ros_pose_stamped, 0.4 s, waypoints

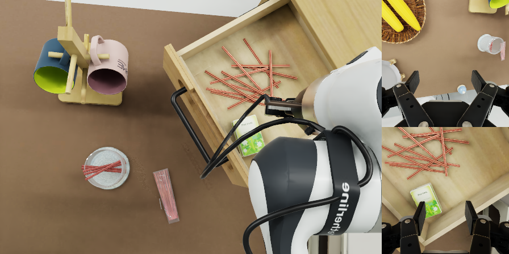R 658 -370 359, 12 -2 -99, -4 -100 2, 54. L 562 326 363, -4 -23 -97, 1 -97 23, 87. Camera 553 -140 1010, 10 -8 -99, 5 -99 9
right_pose: {position: {x: 0.6578, y: -0.3703, z: 0.3589}, orientation: {x: 0.998, y: -0.019, z: 0.059, w: 0.009}}
right_gripper: {position: 0.0538}
left_pose: {position: {x: 0.5616, y: 0.3264, z: 0.3628}, orientation: {x: 0.993, y: 0.003, z: -0.019, w: 0.115}}
left_gripper: {position: 0.0870}

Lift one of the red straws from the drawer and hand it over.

right_pose: {position: {x: 0.7362, y: -0.3710, z: 0.3538}, orientation: {x: 0.990, y: -0.063, z: 0.128, w: 0.020}}
right_gripper: {position: 0.0231}
left_pose: {position: {x: 0.5718, y: 0.2720, z: 0.3715}, orientation: {x: 0.981, y: 0.014, z: -0.007, w: 0.192}}
